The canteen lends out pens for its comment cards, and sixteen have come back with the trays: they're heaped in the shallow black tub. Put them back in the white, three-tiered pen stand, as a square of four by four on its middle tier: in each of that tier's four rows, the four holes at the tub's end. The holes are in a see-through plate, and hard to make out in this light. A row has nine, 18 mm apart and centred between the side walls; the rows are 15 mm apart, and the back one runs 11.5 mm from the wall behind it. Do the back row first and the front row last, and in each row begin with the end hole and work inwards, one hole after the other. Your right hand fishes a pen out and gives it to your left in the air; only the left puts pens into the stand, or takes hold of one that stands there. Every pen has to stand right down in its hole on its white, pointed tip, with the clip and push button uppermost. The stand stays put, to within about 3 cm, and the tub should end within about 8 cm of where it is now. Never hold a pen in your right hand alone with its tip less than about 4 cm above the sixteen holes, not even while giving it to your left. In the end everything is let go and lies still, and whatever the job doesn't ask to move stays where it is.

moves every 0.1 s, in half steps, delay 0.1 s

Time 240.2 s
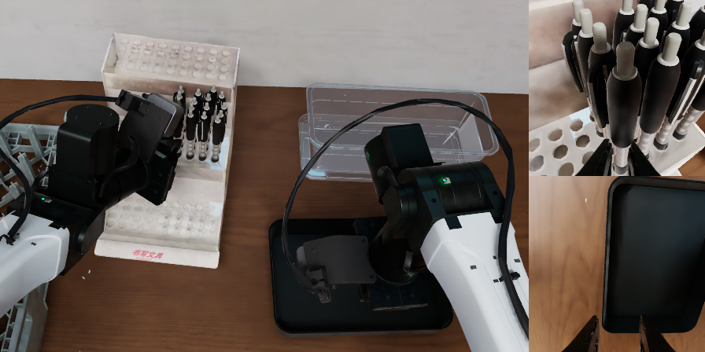C557 R545669319496600508487492599023 L483670370549544575584499446009

L498506498
L498506498
L498506498
L498506498
L498506498
L498506498
L498506498
L498506498
L498506498
L498506498
L498506498
L498506498498500500514
L498506498498500500506
L498504498
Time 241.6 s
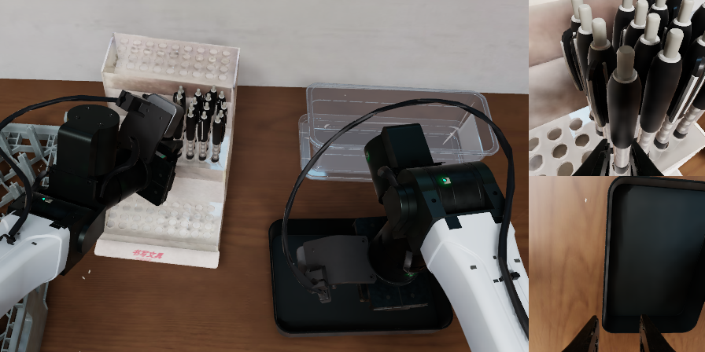C557 R545669319496600508487492599023 L483670370549544575584499446018

L498504498
L498504498
L498504498
L500504498
L500504498
L500504498
L494502492
L491498483
L478480455
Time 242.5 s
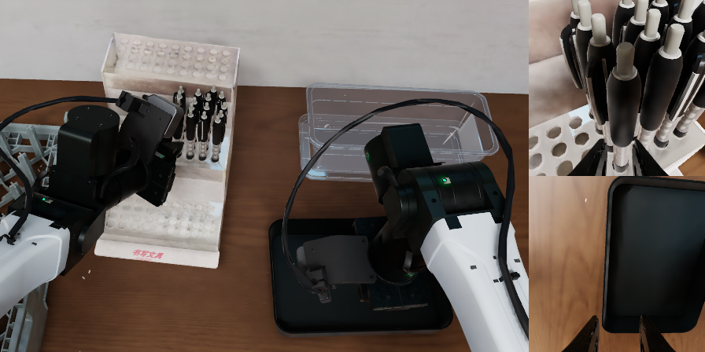C557 R545669319496600508487492599023 L483672369549546574584498446015

L468452430
L465400408508500498513
L467362398514502497513
L479372413516502497507
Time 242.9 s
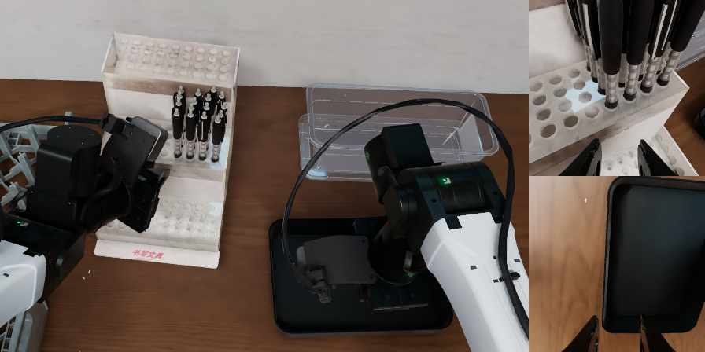C557 R545669319496600508487492599023 L477665355548550572584496446028

L486400433514502497500
L494448464508502498500
L497478482
L499488490
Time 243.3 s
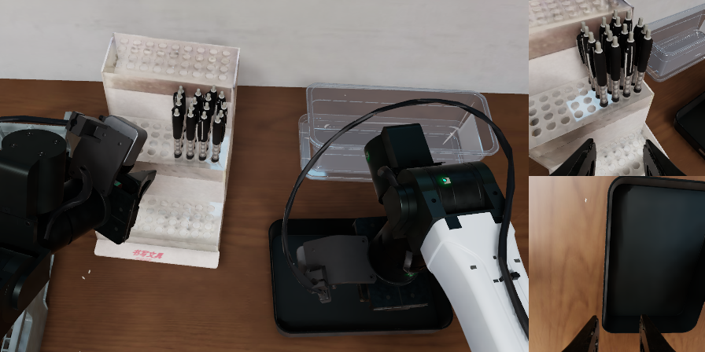C557 R545669319496600508487492599023 L475654348549546574584498446028

L501488490
L501488490
L500486492
L500486494
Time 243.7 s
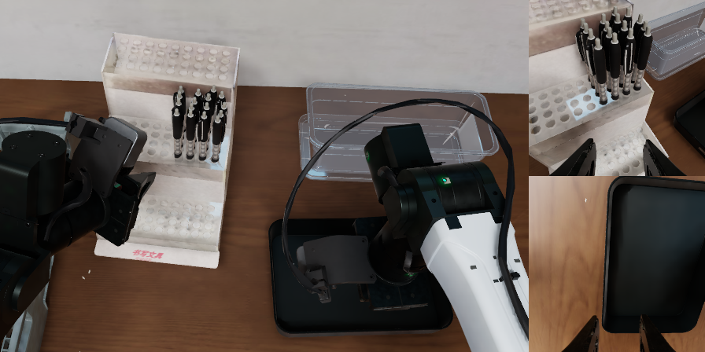C557 R545669319496600508487492599023 L475654347548547574584498446028

L500486496
L500492496
hold
hold
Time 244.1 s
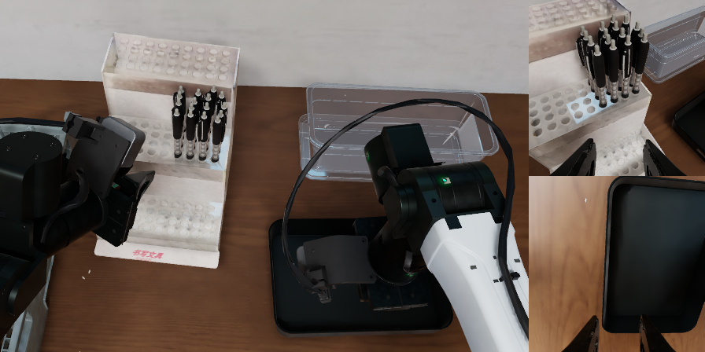C557 R545669319496600508487492599023 L475653347549545575584498446028

hold
hold
hold
hold
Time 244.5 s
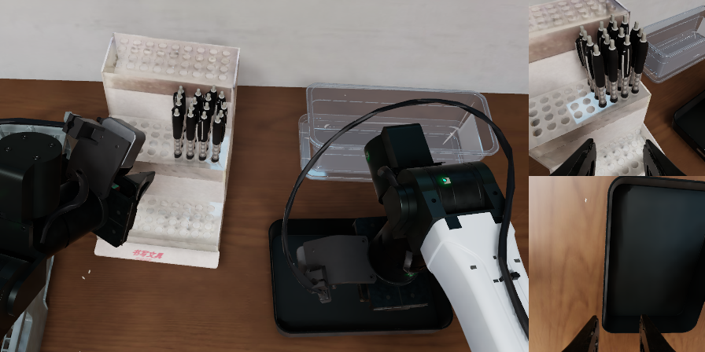C557 R545669319496600508487492599023 L475653346549545575584498446028

hold
hold
hold
hold
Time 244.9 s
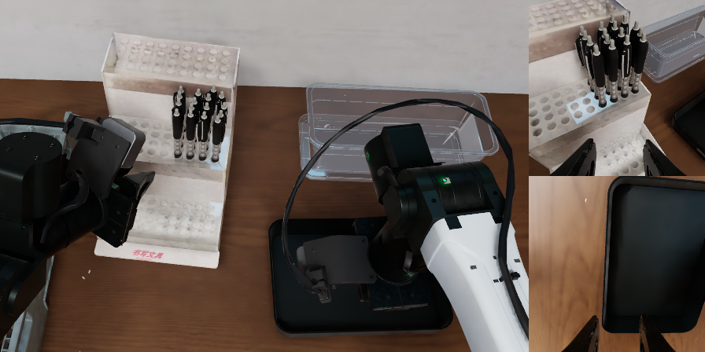C557 R545669319496600508487492599023 L475653346549545575584498446028

hold
hold
hold
hold
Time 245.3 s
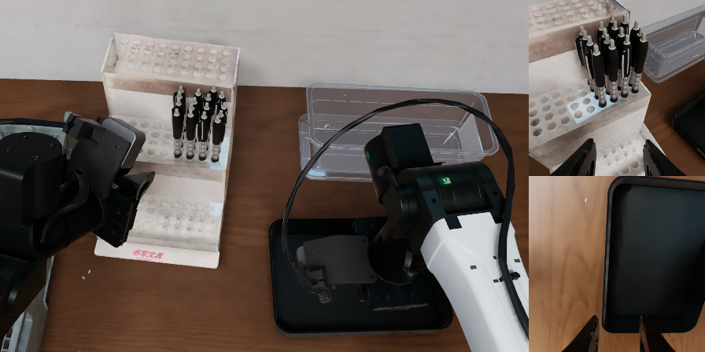C557 R545669319496600508487492599023 L475653346549545575584498446028

done
